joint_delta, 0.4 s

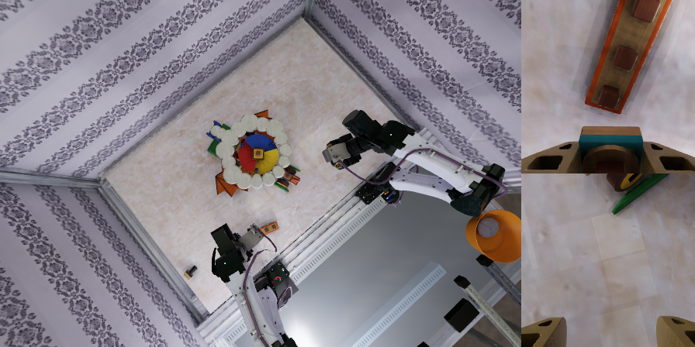R joints 9 66 48 -57 -26 -60, 208 -195 120, 15 46 -87, 96 -29 1, 50. L joints -7 72 45 -64 2 78, 178 272 71, -2 -2 -100, -100 -6 2, 31. Camera 259 98 950, 9 -6 -99, -65 -76 -1

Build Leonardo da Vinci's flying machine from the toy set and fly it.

R500500500500500500501 L347510555452547445469
